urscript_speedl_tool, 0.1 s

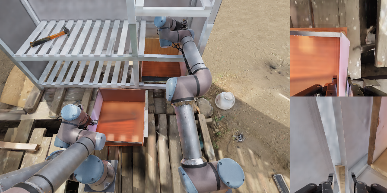R 279 649 1073, 66 52 54, -68 71 16, 34. L -379 891 410, -6 97 25, -100 -7 3, 20. Camera 1076, -2 82 57, 100 3 0

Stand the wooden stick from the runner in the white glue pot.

speedl(in_tool([0.000, 0.000, 0.000, -0.01, 0.02, -0.02]), a=5) # right
rq_move(139) # right
speedl(in_tool([0.000, 0.000, 0.000, 0.00, 0.00, 0.00]), a=5) # left
rq_move(255) # left
